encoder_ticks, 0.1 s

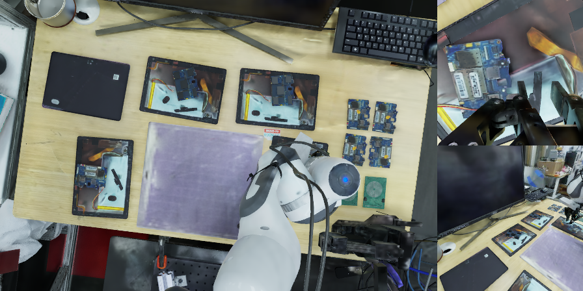R joints 2 30 -29 -125 29 149 68, 481 -265 32, 0 0 -100, 88 -47 0, 33. Camera 522 1 1103, -1 0 -100, 13 -99 0
2073,2387,1718,621,2372,3738,2825,33

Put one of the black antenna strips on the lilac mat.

2065,2404,1731,632,2385,3746,2815,33
